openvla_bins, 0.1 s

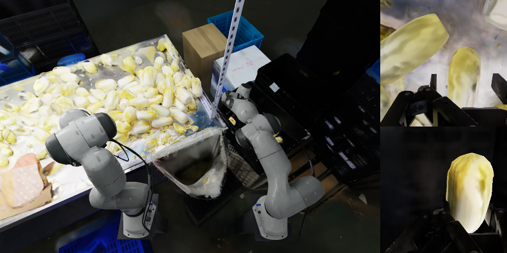R 308 -62 1614, -19 61 77, -82 34 -47, 46. L -584 180 1293, 2 51 86, -60 69 -39, 74. Camera 1228, -3 -50 -87

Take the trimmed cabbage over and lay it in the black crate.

128 130 130 128 128 128 19 128 129 129 128 128 128 214
